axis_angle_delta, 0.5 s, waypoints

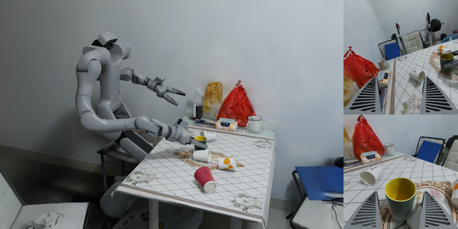R 569 -5 80, 56 68 -47, 77 -64 0, 114. L 356 268 242, 92 3 -39, -9 -96 -28, 114. Camera 1008 -1664 878, -33 88 -34, 94 35 0

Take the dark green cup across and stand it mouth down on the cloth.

right position: 0.0 0.0 0.0; rotation: -1.00 -0.02 -0.02 0.1; gripper: 8.9
left gripper: 9.3
